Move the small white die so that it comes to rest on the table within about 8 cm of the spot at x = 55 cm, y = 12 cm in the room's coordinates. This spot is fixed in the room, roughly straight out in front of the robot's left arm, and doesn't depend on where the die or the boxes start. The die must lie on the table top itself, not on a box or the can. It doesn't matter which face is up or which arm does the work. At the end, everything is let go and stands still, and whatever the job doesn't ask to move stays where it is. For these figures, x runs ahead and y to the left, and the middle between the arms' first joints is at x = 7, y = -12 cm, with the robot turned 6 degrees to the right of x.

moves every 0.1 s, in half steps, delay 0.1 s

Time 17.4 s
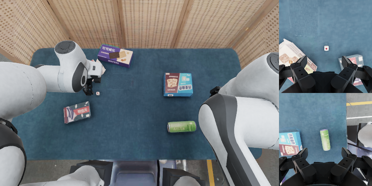C569 R566641283502600496489496401085e553554168 L437689335500600500499500400085e433551246

L498492487
L498492487
L498492487
L498492487
L498492487
L500492488
L499492490
L500492493
L500494496
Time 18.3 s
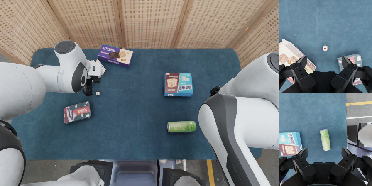C569 R566641283502600496489496401085e553554168 L437688334500600499499499400085e433551246

L499496497
L499496497
hold
hold
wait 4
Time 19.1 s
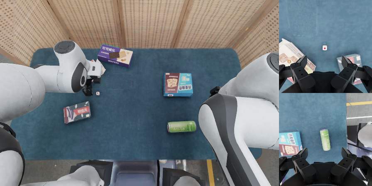C569 R566641283502600496489496401085e553554168 L437688334500600499499499400085e433550245

hold
hold
hold
hold
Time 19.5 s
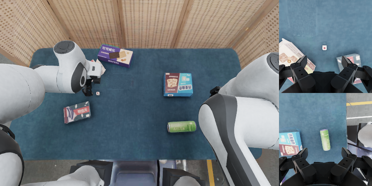C569 R566641283502600496489496401085e553554168 L437687333500600499499499400085e433550245

hold
hold
hold
hold
